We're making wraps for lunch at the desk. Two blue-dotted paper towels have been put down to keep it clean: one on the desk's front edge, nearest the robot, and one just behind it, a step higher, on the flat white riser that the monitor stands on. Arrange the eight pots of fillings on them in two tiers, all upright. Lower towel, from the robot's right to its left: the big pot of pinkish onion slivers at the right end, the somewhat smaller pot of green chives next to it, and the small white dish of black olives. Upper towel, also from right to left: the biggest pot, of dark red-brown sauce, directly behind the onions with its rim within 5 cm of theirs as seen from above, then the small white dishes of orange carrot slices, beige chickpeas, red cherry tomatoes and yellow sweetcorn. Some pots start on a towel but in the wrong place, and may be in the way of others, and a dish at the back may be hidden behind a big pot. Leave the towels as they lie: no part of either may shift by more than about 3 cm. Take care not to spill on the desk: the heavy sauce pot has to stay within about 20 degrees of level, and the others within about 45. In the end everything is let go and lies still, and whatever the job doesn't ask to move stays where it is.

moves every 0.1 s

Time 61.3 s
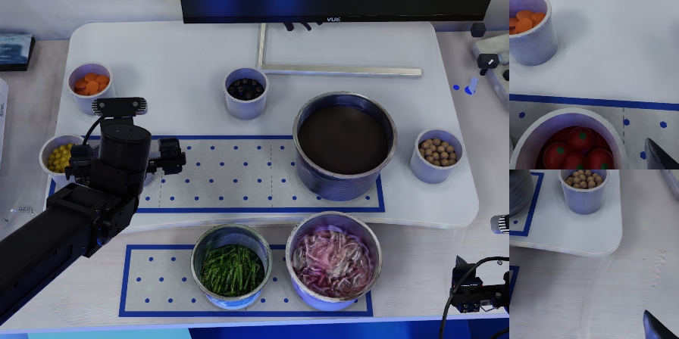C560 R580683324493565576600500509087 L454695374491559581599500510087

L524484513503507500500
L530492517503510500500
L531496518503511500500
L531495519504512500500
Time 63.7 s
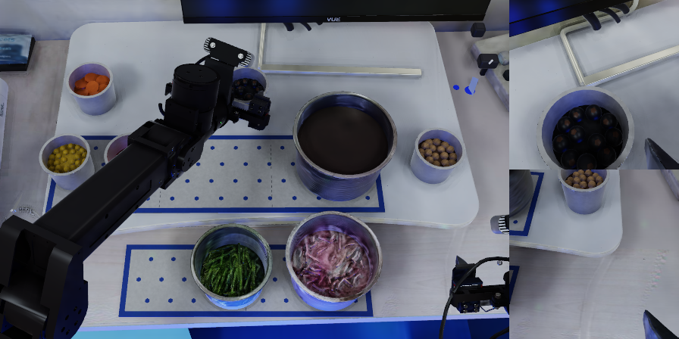C560 R580683324493565576600501509087 L494695402535547581592500460087

L505495501
L504493501
L503493501
L503494501
L503493501
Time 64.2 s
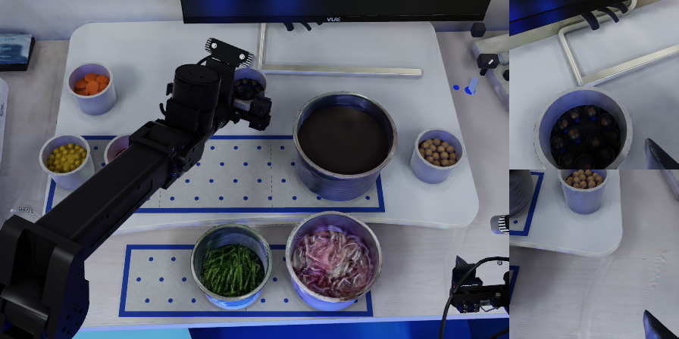C560 R580683324493565576600501509087 L495695402536547581592500460087

L503494501
L502496500
L501498500
hold
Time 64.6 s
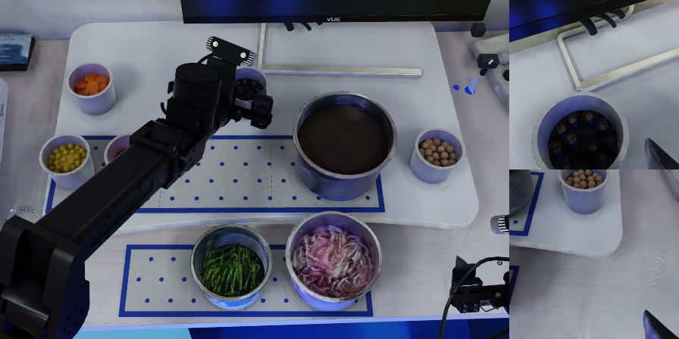C560 R580683324493565576600501509087 L495694402536546581591500459087

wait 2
L502507504
L504514508
L506522512
L506524514
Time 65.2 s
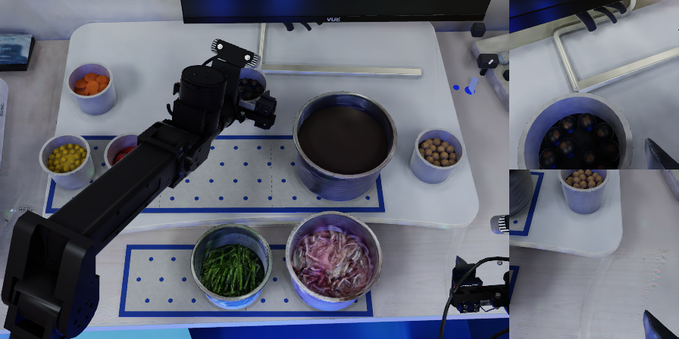C560 R580683324493565576600501509087 L497699405536546581591500459087

L506517514
L505511514
L503507512
L502508509
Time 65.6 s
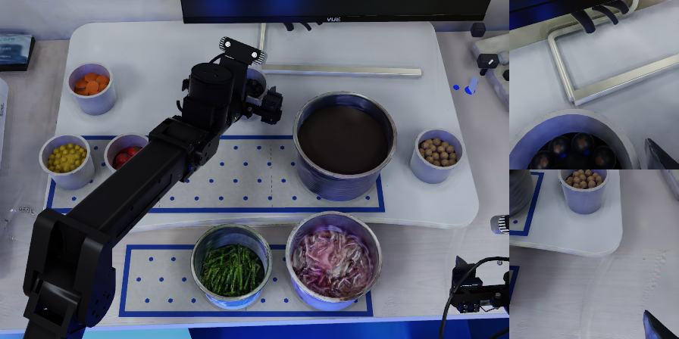C560 R580683324493565576600501509087 L500702411537544582591500459087

L500507505498500501468
L498505501498500501468
L498504500498500501478
L498504500498500501478
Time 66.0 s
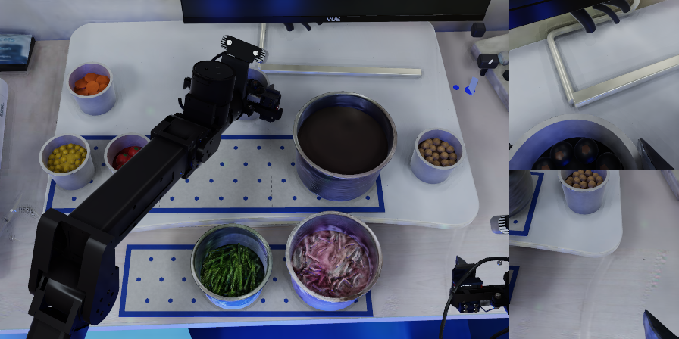C560 R580683324493565576600501509087 L500703411537545581591500459078

L498504500499500501478
L498496499
L497488498
L494479493
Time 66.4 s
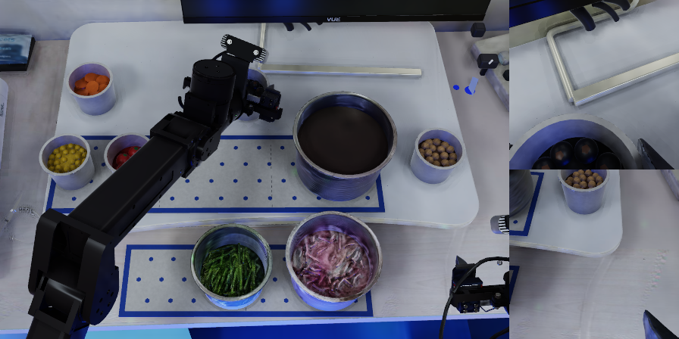C560 R580683324493565576600501509087 L499702411536547580591500459078

L490471489
L493472494
L498478500503499498490
L500487501
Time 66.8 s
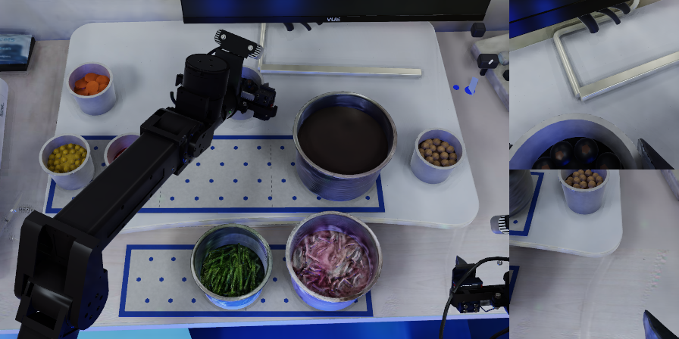C560 R580683324493565576600501509087 L497698408536549580591500459078

L500489501
L501488502503500498490
L501488502503500498490
L501488502503500498490
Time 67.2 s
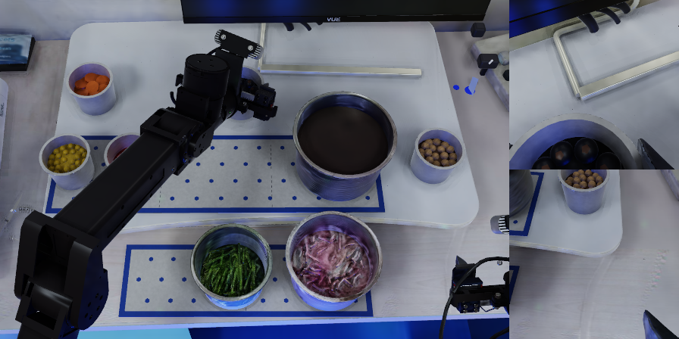C560 R580683324493565576600501509087 L497698408536548580591500459078

L500489502
L500492501
L500496501
hold
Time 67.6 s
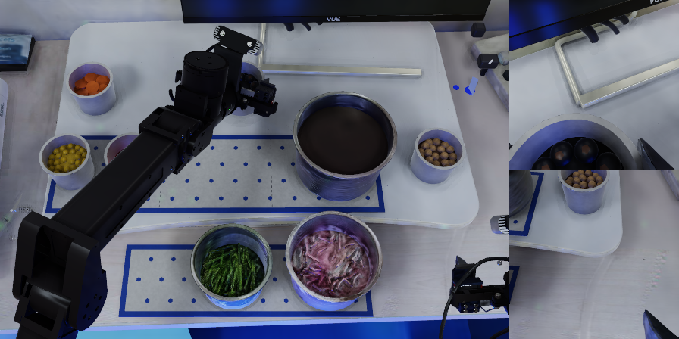C560 R580683324493565576600501509087 L497695409537546581591500459078

hold
hold
L494500491
L488500482
L484498475
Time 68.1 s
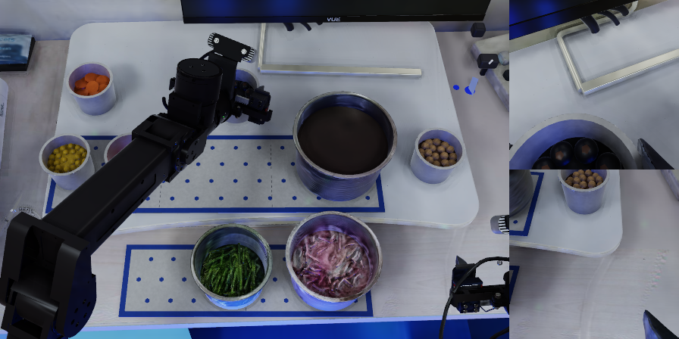C560 R580683324493565576600501509087 L495696405536547580591499459078

L483497473
L484497471
L484499471
L484500470
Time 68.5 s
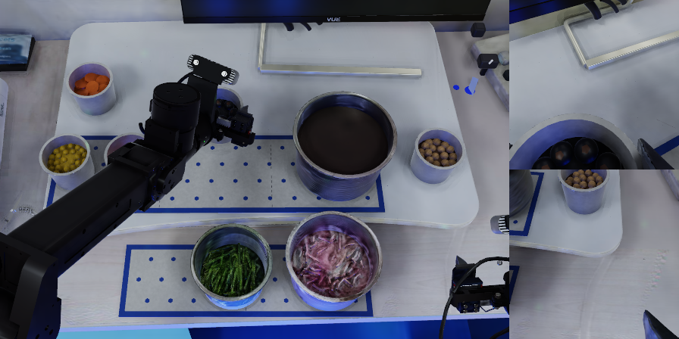C560 R580683324493565576600501509087 L488694392537546581591499459078

L485500471
L486501470
L486501469
L486502469
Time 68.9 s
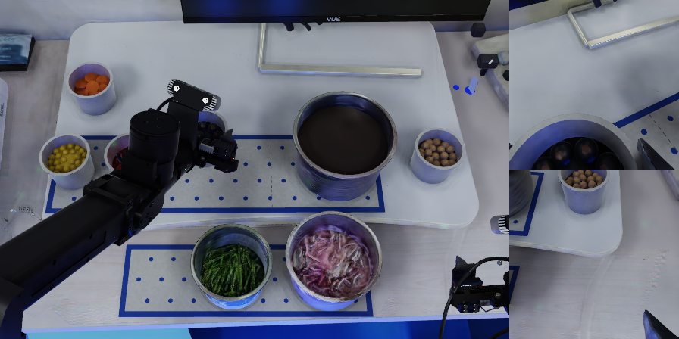C560 R580683324493565576600501509087 L482693380537546581591499459078

L486503469
L486503469
L486504468
L486504468
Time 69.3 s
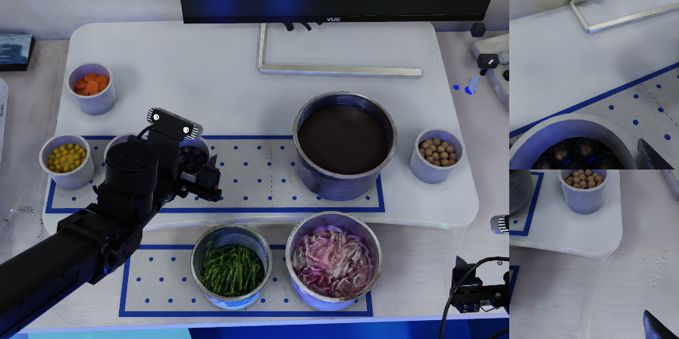C560 R580683324493565576600501509087 L477692368537545581591499459078

L487505468
L487506468
L487507468
L487508469
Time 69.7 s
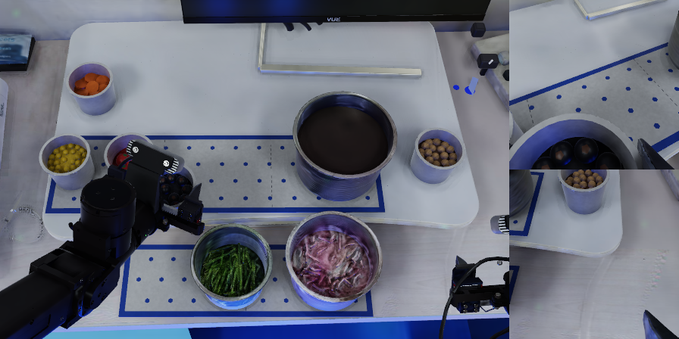C560 R580683324493565576600501509087 L471692355537545582591499459078

L486510469
L486512469
L486514469
L486519471
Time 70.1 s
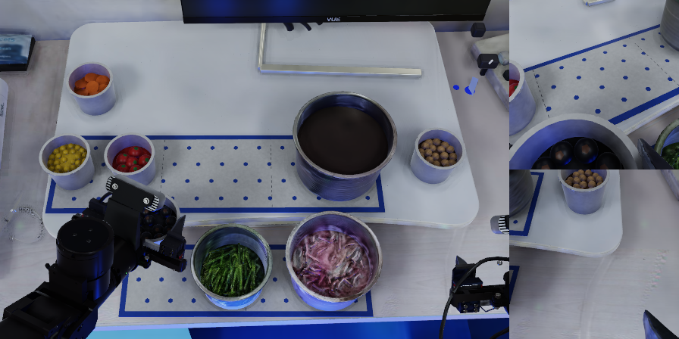C560 R580683324493565576600501509087 L466694343537544582591499459078

L487523472
R500502510500499501500 L489530479
R500504520499498500500 L491534486
R499504529500495500500 L493536491
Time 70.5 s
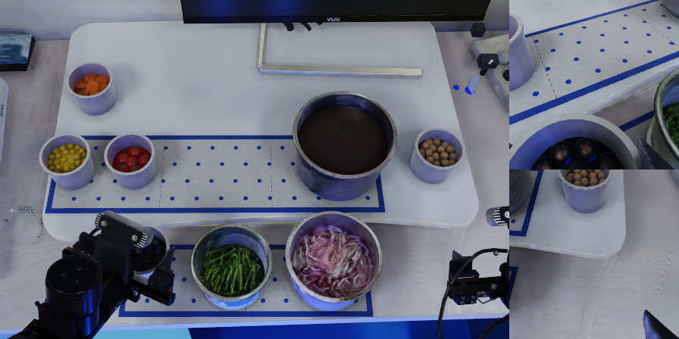C560 R579686328491567574599502511087 L462704335537545582591499459078

R500501533501494499500 L494537493
R499501535501493500500 L497531495
R498501535501492500500 L498525496
R498502535500491499500 L499519498
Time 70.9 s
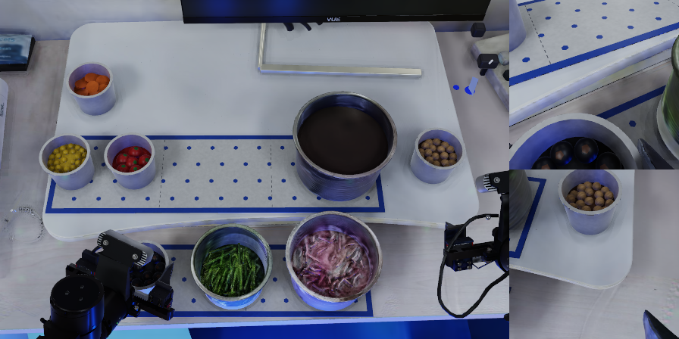C560 R579688341485568571598502519087 L461714334537544582591499460078

R498502535500491499500 L499517498
R498503535500491499500 L499512497499500502514
R498503534500491499500 L499508497498500502510
R498503534500491499500 L497497494498500502509
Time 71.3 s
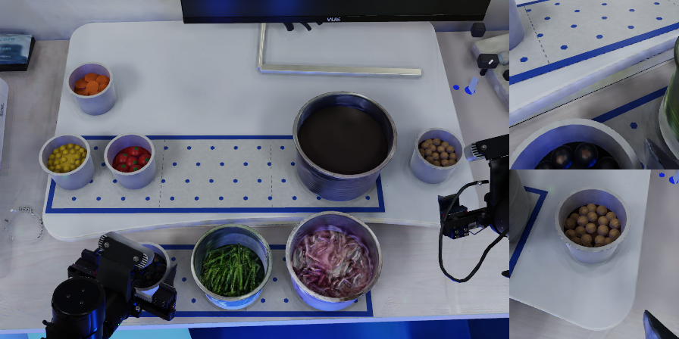C560 R579691352479570568596502527087 L461715335537542583591499459086

R497503533500491500500 L494491489497500502500
R497503530500492500500 L492490487494499503500
R497502526500494500500 L491495487492499505500
R498502521499495500500 L490500488491498505500
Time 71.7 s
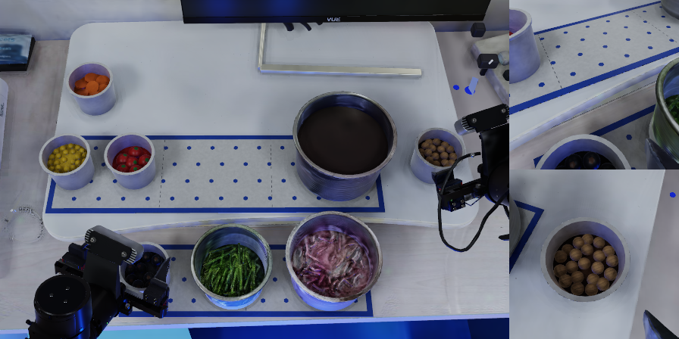C560 R578693365474571566593501536087 L460703332537540584592499460087

R498501511499497500500 L492510490491498505500
R498500506 L491512492492498504500
R498499506500498500500 L489511492492498504500
R499500507 L490508493493498503500
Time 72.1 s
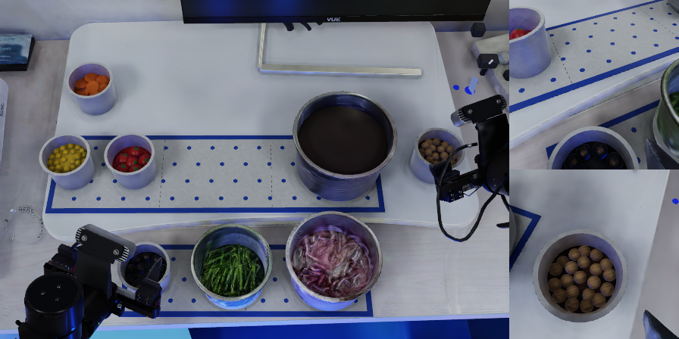C560 R578693368473571565592501538087 L457701331534543583593500462087

R499500505 L492510493493499503500
R498499505 L492511493493499503500
R498499505500498501500 L492510494493499503500
R498500505 L493510494493499503500
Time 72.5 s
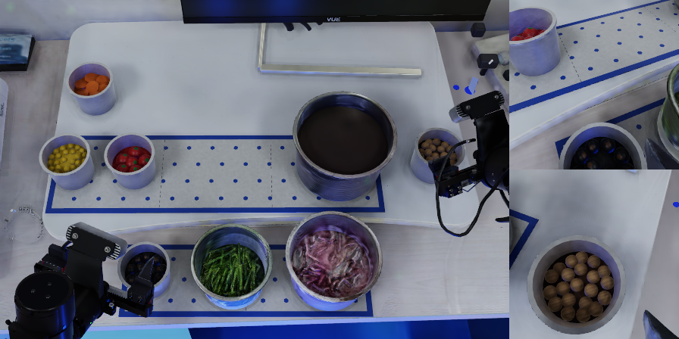C560 R578694370472571564592501539087 L455699330533545583593499464087

R498499504 L494511494494499503500
R499498502 L496513494494500503500
R499498501 L497514495494500503500
L498514496494500503500
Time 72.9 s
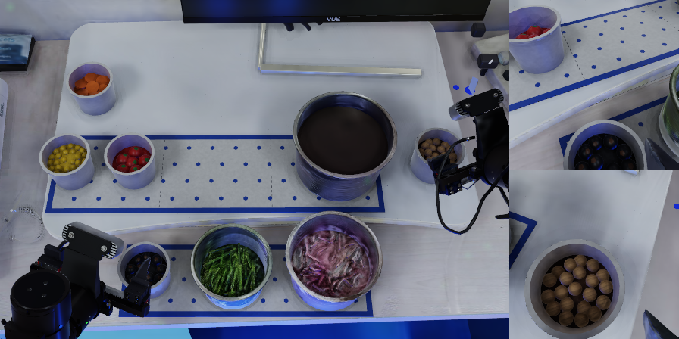C560 R578694371472571564592501539087 L453698330532546583594499465087

R498499500 L499514496495500502500
R498498500 L498514496495500502500
R498498500 L498514496495500502500
L499512496496500502500
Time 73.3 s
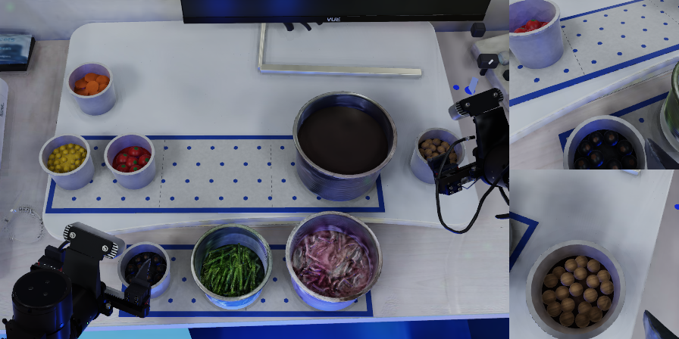C560 R578694371471571564592502540087 L453700329531549582594499465087

L499508497497500501500
L499504498
L499502499
L500501500
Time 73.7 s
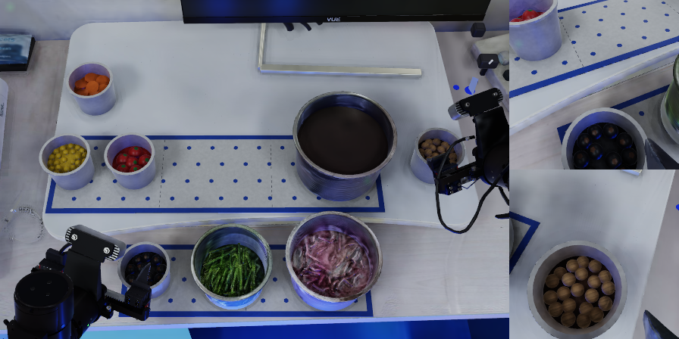C560 R578694371471571564592502540087 L453702329531550581594499465087

hold
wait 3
R499508504
R497515508
R495521513
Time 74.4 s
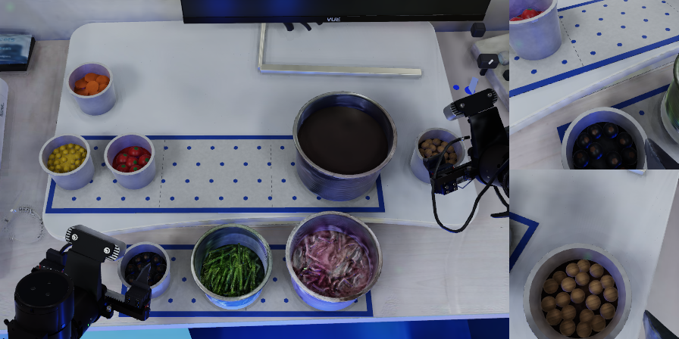C560 R576697373470571563591502541087 L453702329531551581594499465087

R495523514
R496518515
R497513515
R498506514
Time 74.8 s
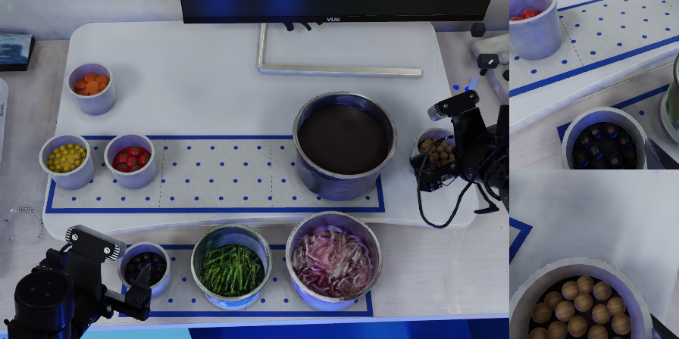C560 R574704378469572563591502542087 L453702329531551581594499465087

R499503513
R501502508501502499468
R502501504500502499468
R502501501500501499479
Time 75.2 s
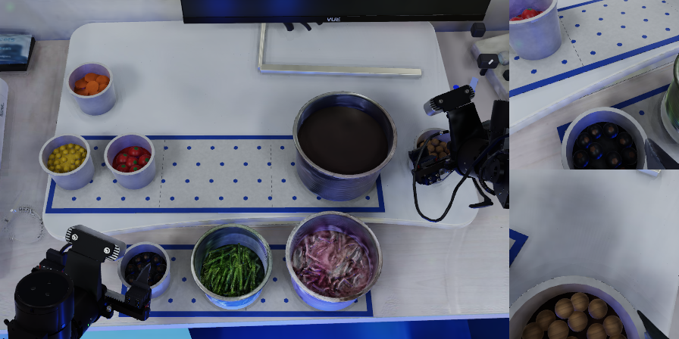C560 R573704380470571563591502541078 L453702329531551581594499465087

R502501501500501499479
R502501501500501500479
R502493500
R501484499
R498475494
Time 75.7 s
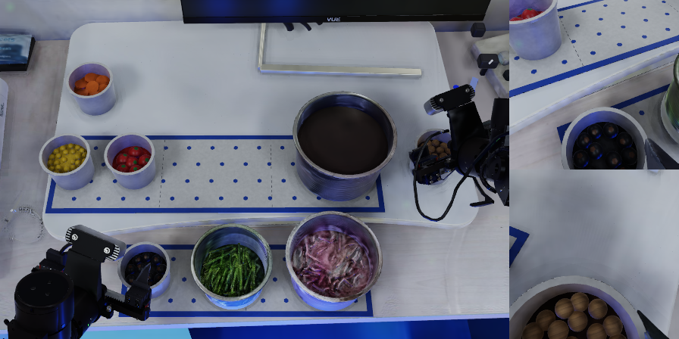C560 R573704380470573562591502541078 L453702329531551581594499465087

R496466490
R497473494
R499486499
R500495501
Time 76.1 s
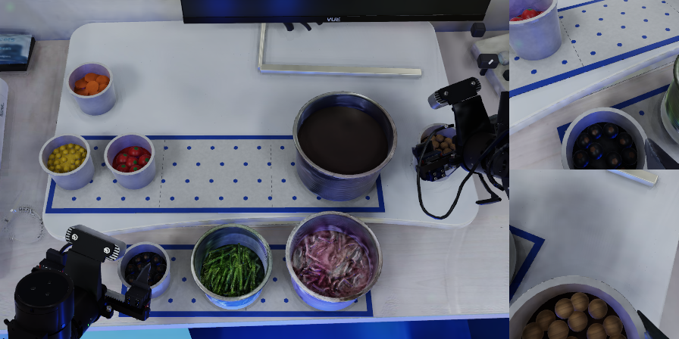C560 R572696377470572562591502541078 L453702329531551581594499465087

R500495501
R500495502
R500495502
R500495502
R501495502
R500496501
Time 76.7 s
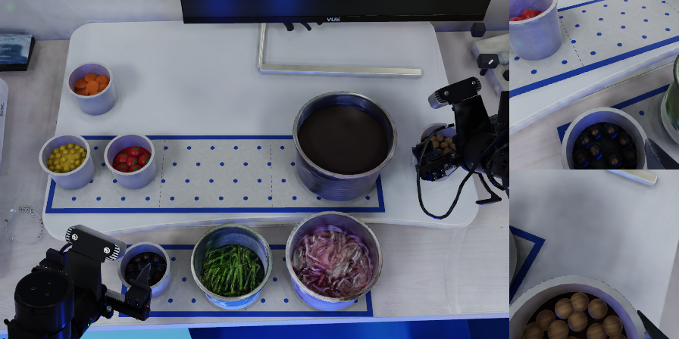C560 R572696377470572563591502541078 L453702329531551581594499465087

R500497501
hold
hold
hold
R496498490
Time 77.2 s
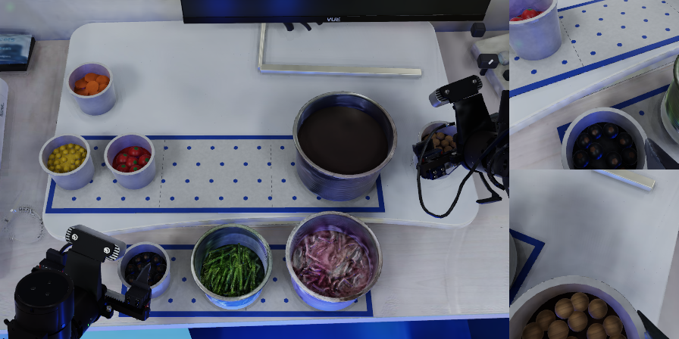C560 R572695377471571563591502541078 L453702329531551581594499465087

R491496480500499500490
R485494472500498500490
R483495470
R482495469499498500490
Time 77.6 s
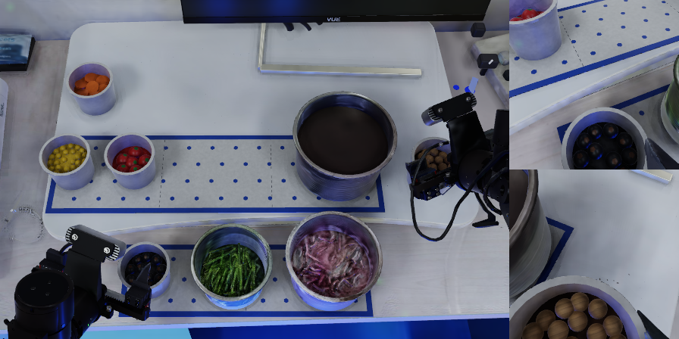C560 R567692367469571563590501543078 L453702329531551581594499465087

R482495470499498500490
R480497470499498500490
R479498470498498500490
R477498472498498500490
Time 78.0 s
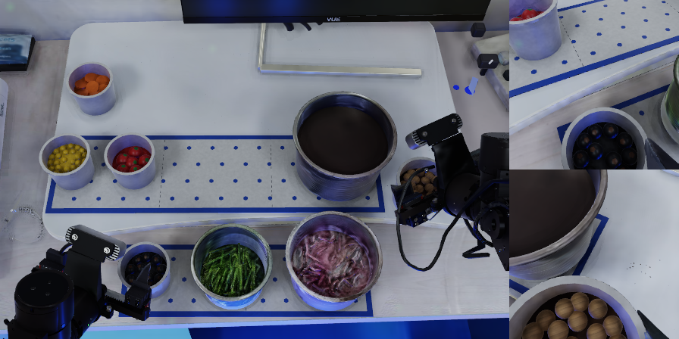C560 R559689356467570563589501546078 L453702329531551581594499465087

R476498474498498500490
R473499476
R472500478498498500490
R470500482
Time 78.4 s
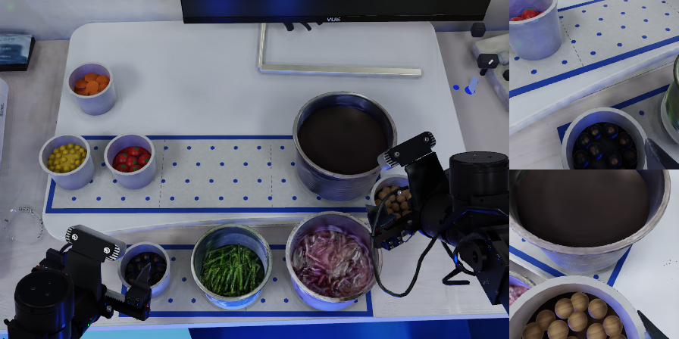C560 R548686347465570562587501549078 L453702329531551581594499465087

R470501485498499499490
R468501490498499499490
R468502494498499499490
R467502500498499499490
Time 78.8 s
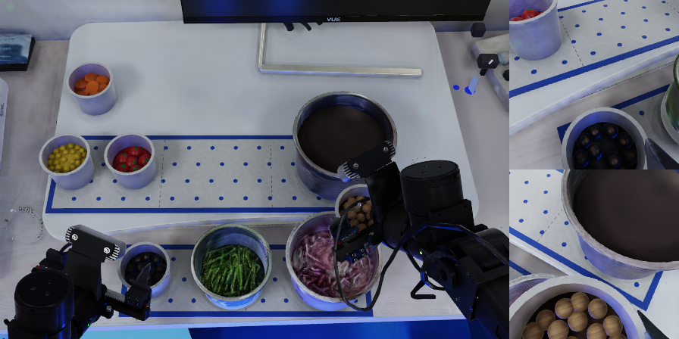C560 R534685343463571560585501552078 L453702329531551581594499465087

R467501504499499499490
R467502507499499500490
R466501510500499500490
R466501512500499500490
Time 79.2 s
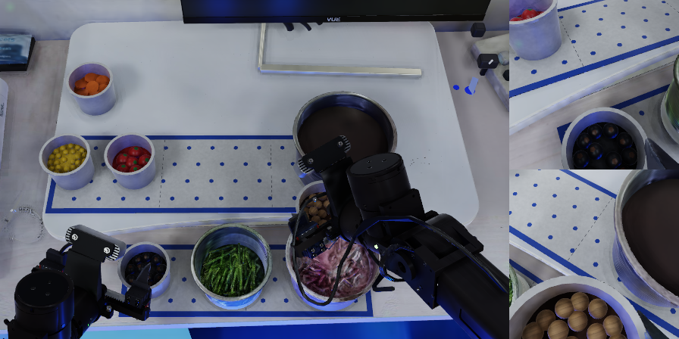C560 R522685344461572558584501555078 L453702329531551581594499465087

R466502512500499499490
R467503513500499499490
R468504514500498499490
R468505516
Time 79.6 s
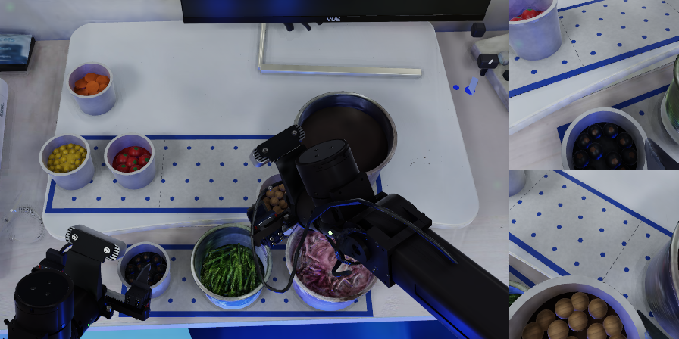C560 R507686349458572556581502558078 L453702329531551581594499465087

R468506517501499499490
R470508518501498499490
R471508519
R472509521500499500490
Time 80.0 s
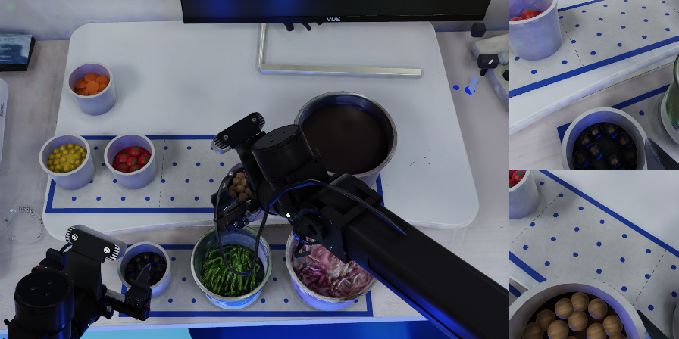C560 R496688354457572555580501561078 L453702329531551581594499465087

R472510522500498500490
R475513523
R476514523500498499490
R476515522
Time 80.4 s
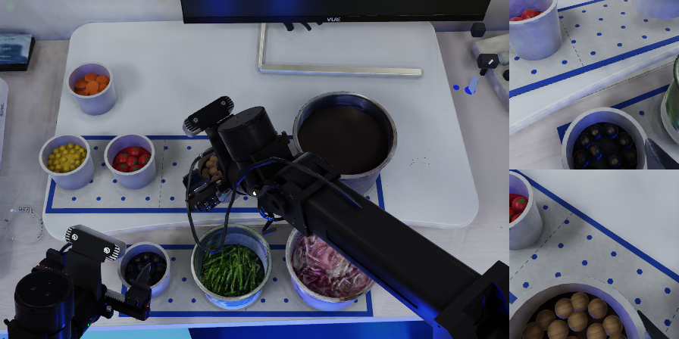C560 R485692365456571555579501562078 L453702329531551581594499465087

R477517522499498498490
R478519521499498498490
R480521520499497498490
R484520516
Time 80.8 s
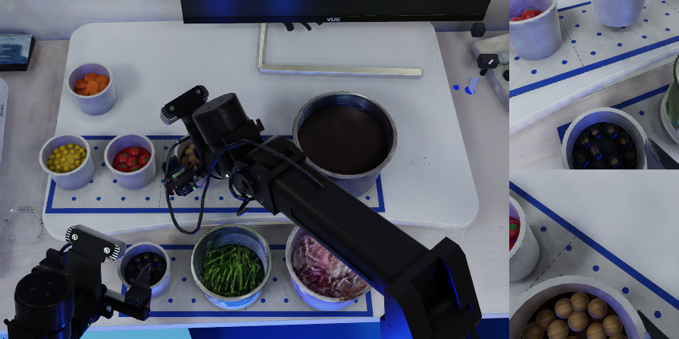C560 R476698373455572554577501563078 L453702329531551581594499465087

R488519511
R493516506
R496514503
R497508502501499500514
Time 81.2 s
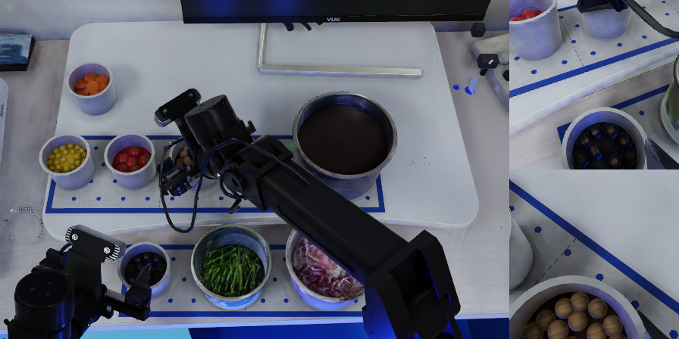C560 R474704375456573552577501564078 L453702329531551581594499465087

R498503502501499500512
R499502501501499500509
R500505498
R501506498
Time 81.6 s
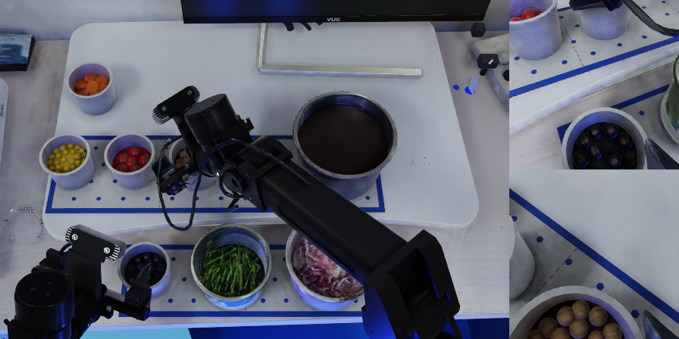C560 R473702376454570554577501564087 L453702329531551581594499465087

R502507497
R501506498
R503494496 L497497510
R505483494 L495493520499499501500
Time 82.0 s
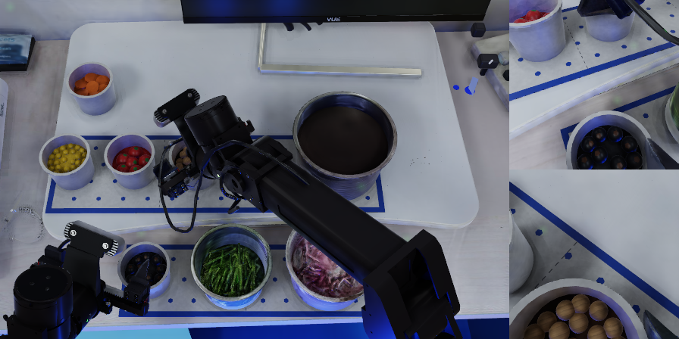C560 R474703375455572553577501564087 L452701331530551581594499466087

R510473490500501500500 L494489527
R513467489501502500500 L494490529498499501500
R519473486500504500500 L493492529497499501500
R525482483500505500500 L493493529496499501500
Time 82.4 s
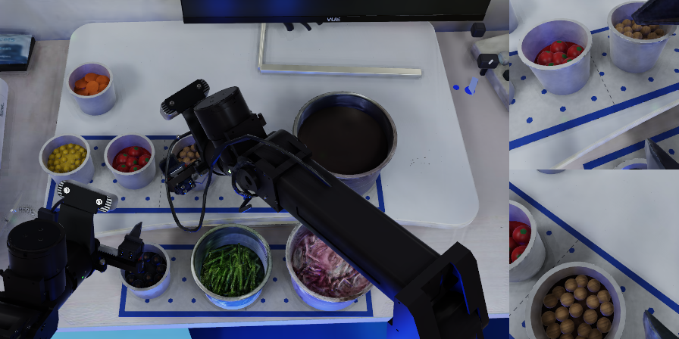C560 R479692370455571554577501563087 L449696344527552581595500469087

R529488482500506500500 L492493529496499501500
R530486485501506500500 L492494529496498501500
R530485486502507501500 L492496530496498501500
R530486485501507501500 L491497530496498501500
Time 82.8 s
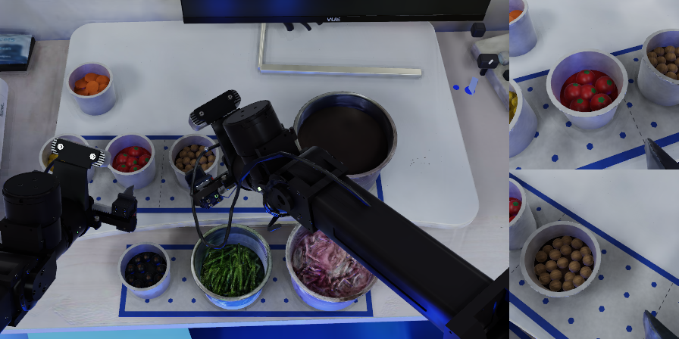C560 R490687363459572556581501559087 L445693357523555580596500473087

R530488485501507501500 L491498530496498501500
R530489486501507501500 L491498529496498501500
R531491486502507501500 L491500529496498501500
R531492486502508501500 L490502530495498500500
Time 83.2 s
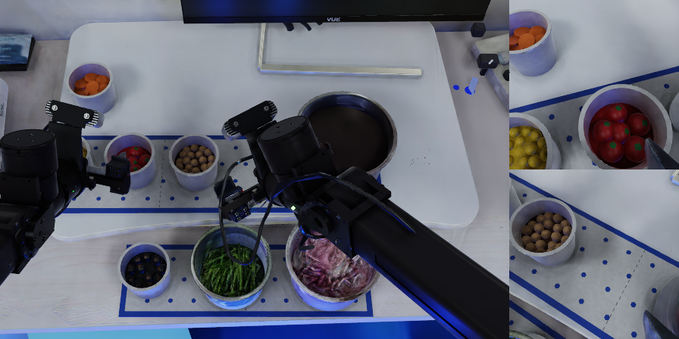C560 R501684356462571560585501553087 L440691370518558579597500477087

R532493486502508501500 L490504530495498500500
R533494486501508501500 L490504529496498500500
R533496487501508500500 L491503529496498501500
R533497487501508500500 L491503530496498501500
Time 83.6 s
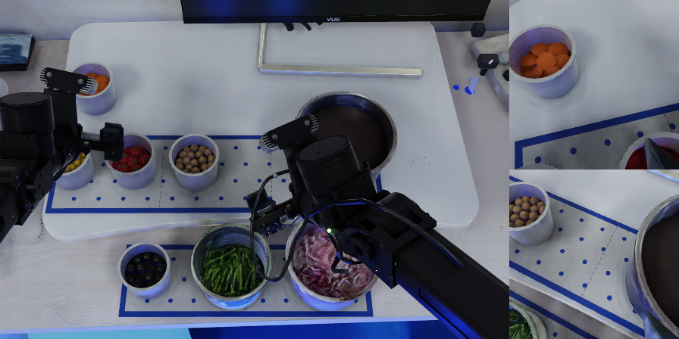C560 R513681350466569564589501546087 L436692383515561578598500481087

R534499486501508500500 L490504530496498500500
R533500487501508500500 L490504528496498500500
R522500493501506500500 L494503517496499500500
R518501495501505500500 L496503513497499500500
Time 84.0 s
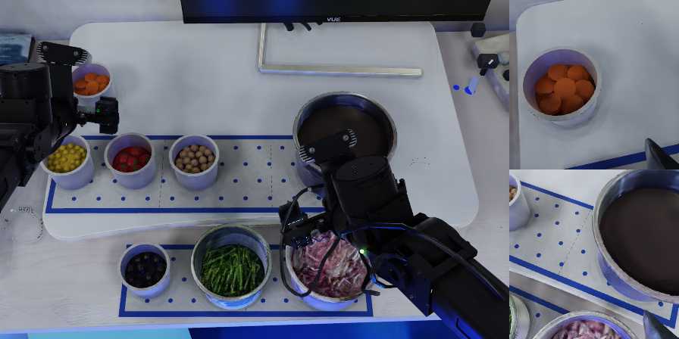C560 R523681345471568567592501540087 L432693393513563576599499484087

R518502494500505500500 L497503514
R519501494500505500500 L495503515498499500500
R517502495500504500500 L495503511
R511503497 L498502505
